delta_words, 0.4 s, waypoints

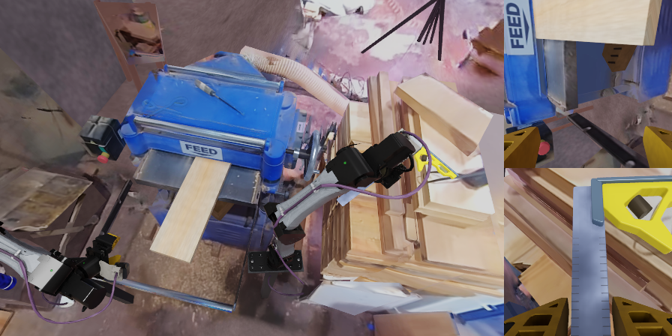R 399 656 440, 68 55 49, 57 4 -82, 25. L -414 928 280, 37 58 73, -12 81 -58, 67. Camera 1894, 2 84 54, 100 -2 0

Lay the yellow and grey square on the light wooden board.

R left 103 up 14 away 102 tipaway 2 ccw 8 tipright 5 close 25 L tipaway 0 open 1
